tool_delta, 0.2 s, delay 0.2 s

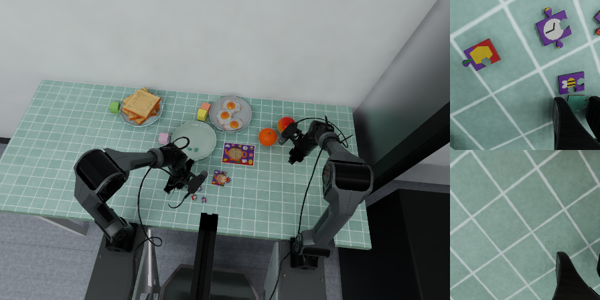R 285 941 472, -11 99 10, 66 0 75, 29. L -142 966 365, 0 100 0, -57 0 -82, 21. Camera 979, 2 89 46, 100 -2 0

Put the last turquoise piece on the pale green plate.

R500500500500500500501 L500499473500500500498
